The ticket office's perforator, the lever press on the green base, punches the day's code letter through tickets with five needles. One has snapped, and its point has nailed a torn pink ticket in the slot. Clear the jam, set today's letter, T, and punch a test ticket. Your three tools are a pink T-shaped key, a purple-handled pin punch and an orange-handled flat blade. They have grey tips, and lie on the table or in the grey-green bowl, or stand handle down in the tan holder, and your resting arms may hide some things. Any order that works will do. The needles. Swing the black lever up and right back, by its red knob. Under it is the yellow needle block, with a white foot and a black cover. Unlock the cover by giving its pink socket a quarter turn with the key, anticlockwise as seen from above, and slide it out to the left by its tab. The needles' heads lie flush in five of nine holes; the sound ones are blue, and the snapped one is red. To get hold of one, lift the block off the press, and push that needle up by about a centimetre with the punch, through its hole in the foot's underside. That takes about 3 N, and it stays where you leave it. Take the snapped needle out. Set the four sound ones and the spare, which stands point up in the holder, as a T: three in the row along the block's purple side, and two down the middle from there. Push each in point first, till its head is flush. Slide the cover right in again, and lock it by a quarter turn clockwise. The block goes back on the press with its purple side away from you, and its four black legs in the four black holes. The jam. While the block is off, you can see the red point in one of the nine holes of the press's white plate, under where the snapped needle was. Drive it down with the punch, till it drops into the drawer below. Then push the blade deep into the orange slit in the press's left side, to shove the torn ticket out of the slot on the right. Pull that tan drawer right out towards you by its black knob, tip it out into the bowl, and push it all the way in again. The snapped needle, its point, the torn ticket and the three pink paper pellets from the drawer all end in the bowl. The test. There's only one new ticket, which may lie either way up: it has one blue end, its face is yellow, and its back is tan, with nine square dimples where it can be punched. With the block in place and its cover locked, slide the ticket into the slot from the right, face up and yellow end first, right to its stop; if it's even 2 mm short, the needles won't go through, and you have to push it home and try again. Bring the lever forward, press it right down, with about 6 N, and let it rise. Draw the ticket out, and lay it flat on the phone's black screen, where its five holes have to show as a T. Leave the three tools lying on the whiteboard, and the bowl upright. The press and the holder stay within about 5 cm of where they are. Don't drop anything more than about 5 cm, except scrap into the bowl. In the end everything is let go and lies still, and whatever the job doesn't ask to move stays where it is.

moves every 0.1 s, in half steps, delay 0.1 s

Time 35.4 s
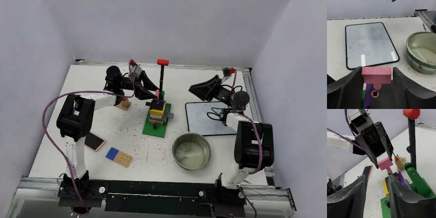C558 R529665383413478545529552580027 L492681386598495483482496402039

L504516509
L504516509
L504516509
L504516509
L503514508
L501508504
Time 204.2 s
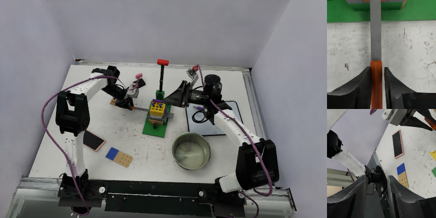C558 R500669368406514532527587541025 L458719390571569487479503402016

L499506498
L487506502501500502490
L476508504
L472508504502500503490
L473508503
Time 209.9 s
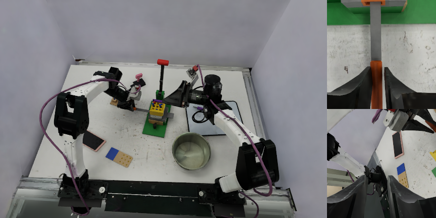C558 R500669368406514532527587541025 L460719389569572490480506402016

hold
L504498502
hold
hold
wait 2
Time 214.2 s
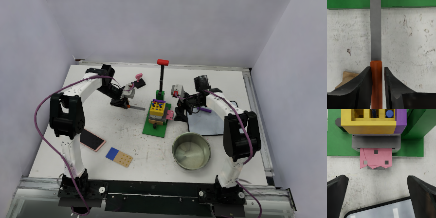C558 R515711381422561516520500598083 L452715390568573494481509402016

L502504499
L502508496
L503510498
L502510499
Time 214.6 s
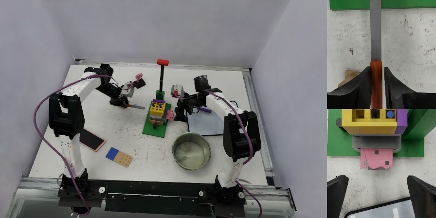C558 R514711381422561515519500598083 L452714390569572493481509402016

L502510499
L502510499
R486508500498502494500 L502510499
R472520501498502487500 L502510499
R462536504498504482500 L500508500
R463552513499508477500 L500506500
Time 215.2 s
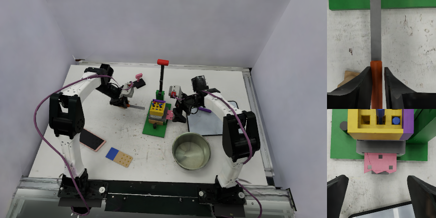C558 R511711380423562513517501598083 L452715390569572493481509402016

R480554520500512481500
R492550524502512484500
R501538528505512489500
R502534525504510492500
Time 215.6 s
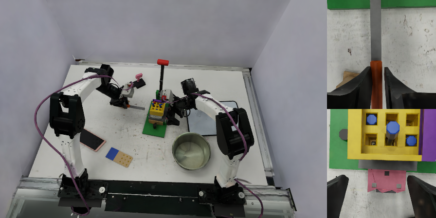C558 R505718379426567511517502599083 L452715390569572492481508402016

R505528518504510492500
R506526513503508493500
R510522508502508492500
R511522505500506493500
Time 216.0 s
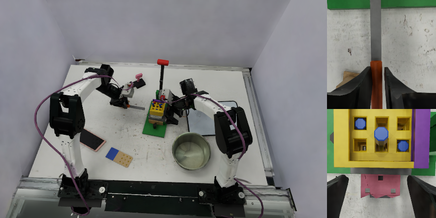C558 R504719381427567514518500598083 L452715390569572492481508402016

R512522504500506493460
R511522502498506494460
R513522501498506494460
R511520498497504495460
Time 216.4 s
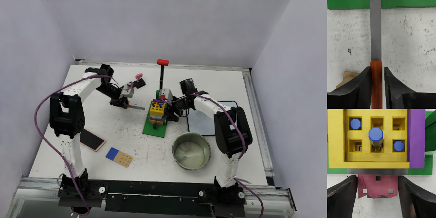C558 R504719382427567516520499598054 L452715390569572492481508402016

R509520496497504495460
R509520496498502494460
R524520494498502494490
R537520490498502494490
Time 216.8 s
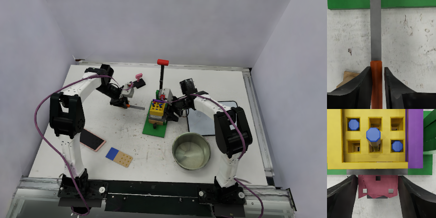C558 R504719382427567516521499598054 L452715390569572493481508402016

R548520485497502495490
R557522482496500493490
R562514478493500493490
R569508478493500490490
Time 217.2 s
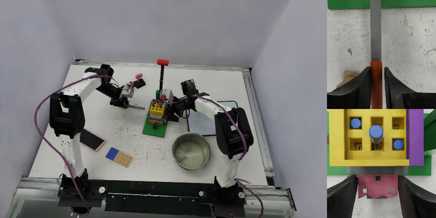C558 R504719382425564517519497598054 L452715390569572493481508402016

R578480477492502488490
R584452476491504487490
R564454477495502489490
R537454483498498494490
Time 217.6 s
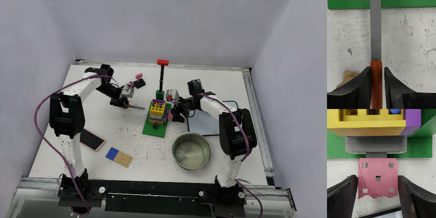C558 R515719380429569515523502597054 L452715390569572493481508402016

R516456495503496498490
R508456502507496500490
R508456504508496502490
R506456506508498502490
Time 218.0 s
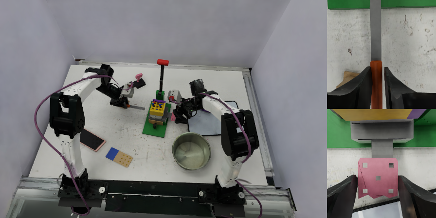C558 R516718378430570513522503598054 L452715390569572493481508402016

R505458508508498502490
R502464511509498503490
R500480507505498504490
hold
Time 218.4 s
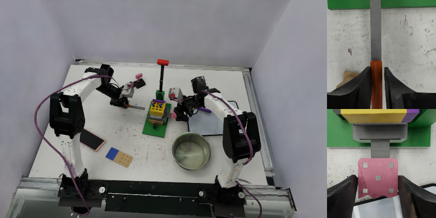C558 R517713379430569516521498598054 L452715390569572493481508402016

R496506498
R494504499
R494504499
R494504499
R494504499
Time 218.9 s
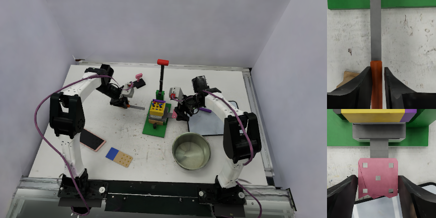C558 R517713379430569516521499598054 L452715390569572493481508402016

R496504501
R497506499
R498506501
R498506501
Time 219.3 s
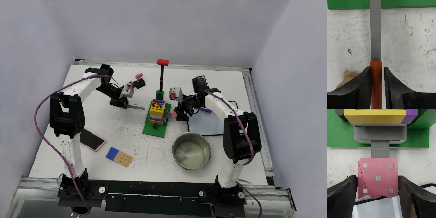C558 R516712379429569515520499598054 L452715390569572493481508402016

R499506503
R499504503
hold
hold
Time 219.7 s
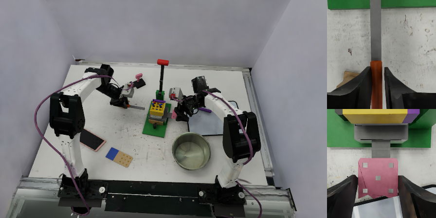C558 R516713379429569514520500598054 L452715390569572493481508402016

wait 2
R505474489
R509448477502496499490
R517432453502490499490
R524418431502486499490
R527420418503482501490
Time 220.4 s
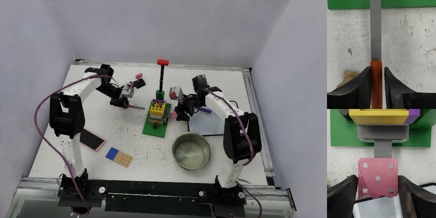C558 R518708376429569513518499598054 L452715390569572493481508402016

R530442404500480500490
R531468394497476499490
R533490387494476499490
R536508376489474498490
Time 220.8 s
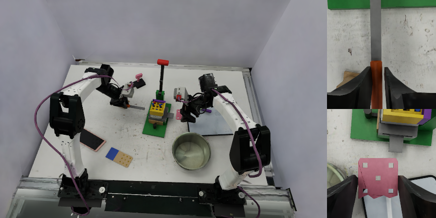C558 R521698367427568511510495599054 L452715390569572493481508402016

R537514370489474498490
R535514374489474498490
R534520373490474499490 L497482485
R532528374490474499490 L494466468502498499490
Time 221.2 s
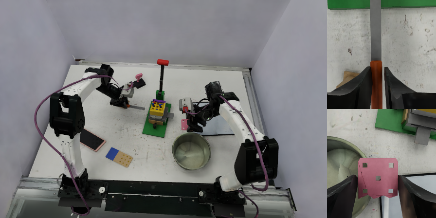C558 R527698353427569503499495600054 L452715390569572493481508402016

R530536378490474499490 L490452459
R526552390490476499490 L486432442
R520564403491478501490 L487414439504496495490
R518574411489482502490 L483414427
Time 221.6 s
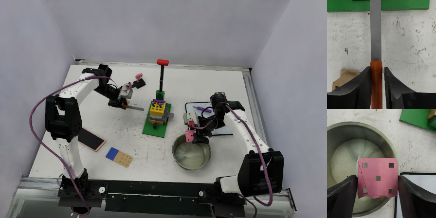C558 R531704341428569496490495599054 L451708385569572495481511402016

R513560429491486501490 L485436438497496495490
R507536452494490502490 L493440438494496494490
R500514471498492501490 L500444435493494493490
R501508476 L507438423492494491490
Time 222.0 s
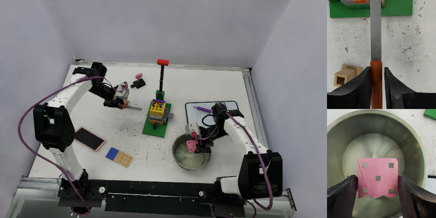C558 R532710336428569491485497599054 L449699378570572497482513403016

R501508473494496502490 L509444434495494492490
R500508471494498502523 L539452446495494489490
R500508471493498500523 L565468453494494487490
R501508473493498500522 L592480454493496486490
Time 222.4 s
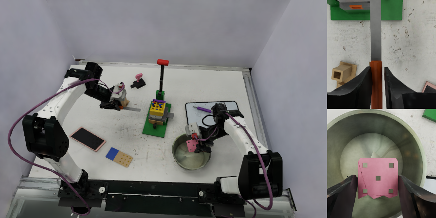C558 R532711335428569491484496599064 L450691371570571500485515402016

R500506478493500500500 L574482471496496486490
R499504484493500500500 L575480487500492486490
R500502488 L579482496502490484490
R498500494 L594488493503490483490
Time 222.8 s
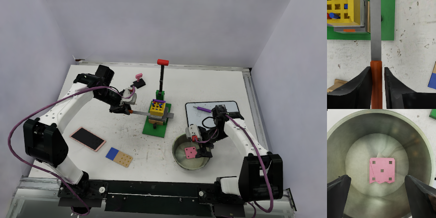C558 R532711333428569489483498599076 L463691366573568499486514402016

L580488495503492486490
L579486501506490487490
L578484509508488487490
L588488507508488487490
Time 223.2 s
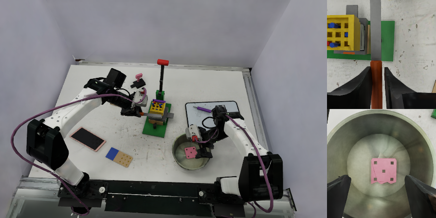C558 R532711332428569489483498599076 L475691364576565500487514402016

L574488504507490488490
L578488506507490488490
L580492512507488488490
L591496512507488488490
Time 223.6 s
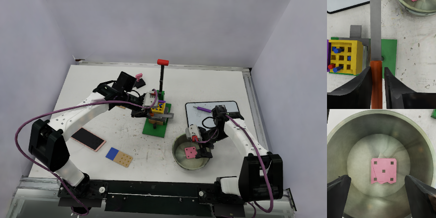C558 R532711332428569489483498599076 L487689362579562503490517402016

L579502510505490489490
R508482502500504500500 L581508514503490491490
R517466503500508500500 L584506519505488489490
R523450506500512500500 L597504520507488488490
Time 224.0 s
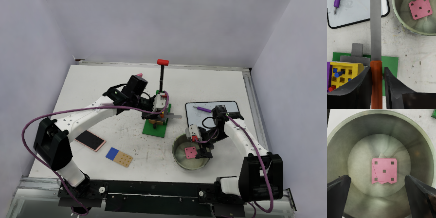C558 R533711331428568488484500599076 L498691361580560504491518402016

R520450513503510501500 L584496519507490488490
R530448521506516501500 L589490526510490486490
R539450520506520501500 L592486538512488485490
R553446523504528499500 L605490543512488482490
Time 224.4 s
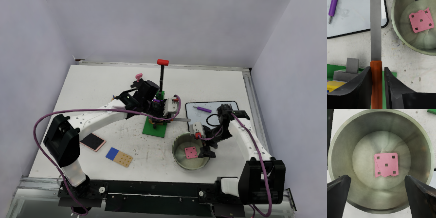C558 R537706332427568494494502600076 L509695360580560505493518402016

R542452520507520500500 L588492540512490485490
R541462519507518500500 L584502540510492486490
R544474516506520498500 L581504547510492486490
R555478521506524498500 L593506558512492482490
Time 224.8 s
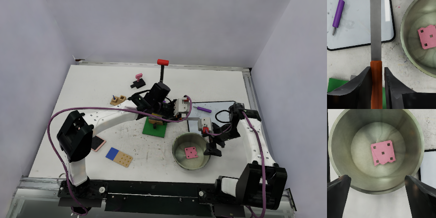C558 R543702333427568503506502600076 L518699362581559507495519402016

R544478524511518498500 L578504547511494483490
R545480525509518496500 L577512545510494486490
R547480524509518496500 L577510548510494486490
R558480526509524496500 L591510558511494483490
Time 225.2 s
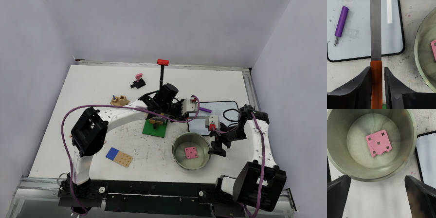C558 R550701335428568513521504598076 L529705368581557509497520402016

R550482525509518496500 L575506549512494485490
R549484523509518496500 L573514545508494487490
R551484524508520495500 L576514546508494487490
R561484527508524495500 L588514554509496485490
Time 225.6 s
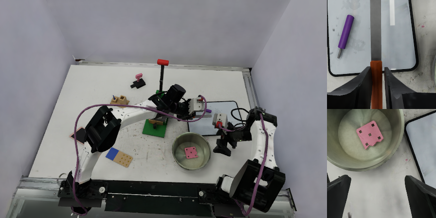C558 R556700336430568522532503595076 L536711373582556510498521402016

R551482526508520495500 L572512544508496487490
R564484528507526496500 L567522540507496488490
R577484530507534496500 L570522540507494488490
R567486530507528496500 L565526536508496487490
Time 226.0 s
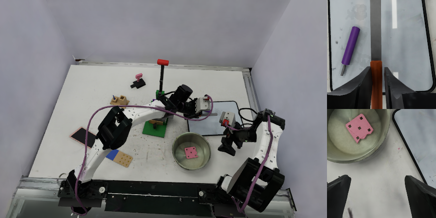C558 R565699337435568533547502588076 L547718379584554511499522403016

R546486527507518496500 L547540524506496491490
R523488523506504494500 L525546512504496492490
R519488521506502494500 L520532513506496491490
R517488522507500493500 L524526518507496488490
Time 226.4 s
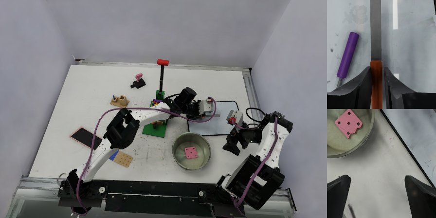C558 R569699338437568538554503584076 L550726381583554511499522403016

R519488521507500493500 L523534521508496490490
R515490519507500496500 L518532517504496492490
R509496511 L516522513504496492490
R505500504 L512518511502496496517
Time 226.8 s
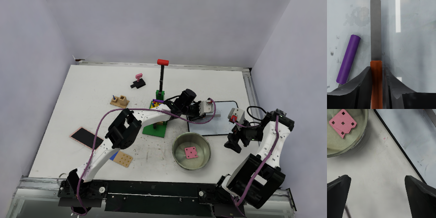C558 R571698340439568540554499584076 L552727382585551513500524403016

L511518510502496496517
L508518509501496497516
L509512511502496496500
L508502509502496496500
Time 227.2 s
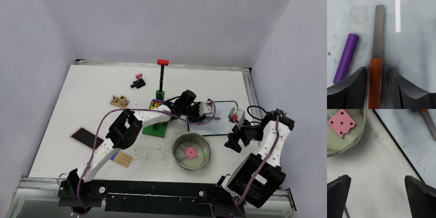C558 R571698340439568540554499584076 L552729383585551513500524403031

L507502507
L505502504
L488486496
L473472489
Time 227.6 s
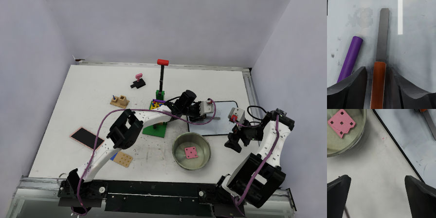C558 R571698340439568540554499584076 L553729384586550515502525403031

L467464486
L457456483
L458448484
L464442485
